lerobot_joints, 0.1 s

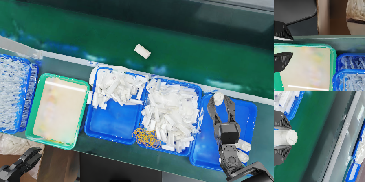R joints -35 -106 81 -123 -77 -8 -23, 420 -480 123, 78 -6 -63, 11 -97 22, 37. L joints 70 20 32 -160 130 4 65, 188 287 94, 35 -20 -92, 90 -20 39, 29. Camera 450 -203 871, 1 7 -100, -1 -100 -7
{"right_j1.pos": -34.9, "right_j2.pos": -106.1, "right_j3.pos": 80.6, "right_j4.pos": -123.1, "right_j5.pos": -76.8, "right_j6.pos": -8.1, "right_j7.pos": -22.5, "right_grip.pos": 34, "left_j1.pos": 70.0, "left_j2.pos": 20.3, "left_j3.pos": 32.4, "left_j4.pos": -159.5, "left_j5.pos": 130.1, "left_j6.pos": 4.5, "left_j7.pos": 64.5, "left_grip.pos": 27}

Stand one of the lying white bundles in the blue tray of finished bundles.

{"right_j1.pos": -33.4, "right_j2.pos": -103.0, "right_j3.pos": 92.1, "right_j4.pos": -124.1, "right_j5.pos": -74.9, "right_j6.pos": -28.4, "right_j7.pos": -36.9, "right_grip.pos": 20, "left_j1.pos": 70.0, "left_j2.pos": 20.3, "left_j3.pos": 32.4, "left_j4.pos": -159.5, "left_j5.pos": 130.1, "left_j6.pos": 4.5, "left_j7.pos": 64.5, "left_grip.pos": 28}
